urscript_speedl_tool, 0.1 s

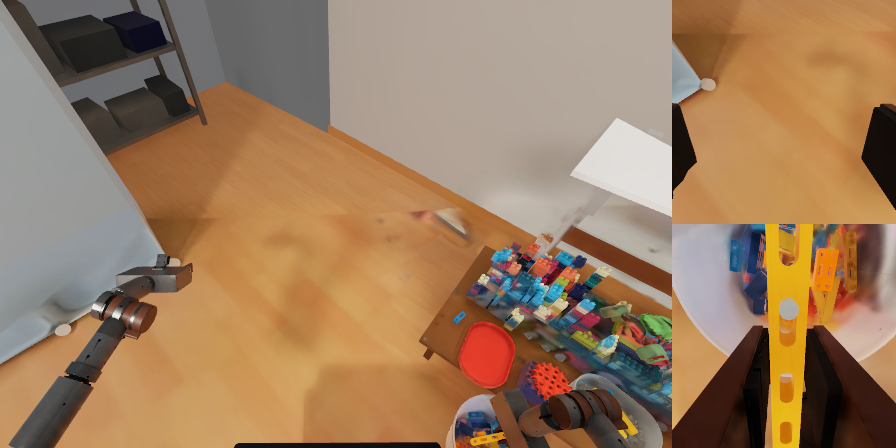R 408 946 128, -1 100 0, 17 1 -99, 15. L -461 766 504, -2 67 74, 100 1 1, 72. Base. Camera 1254, 0 75 66, 100 0 0

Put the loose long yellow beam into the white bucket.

speedl(in_tool([0.022, -0.009, 0.203, 0.01, -0.11, -0.03]), a=5) # right
rq_move(255) # right
speedl(in_tool([0.000, 0.000, 0.000, 0.00, 0.00, 0.00]), a=5) # left
rq_move(0) # left
set_base([0.000, 0.000, 0.00])
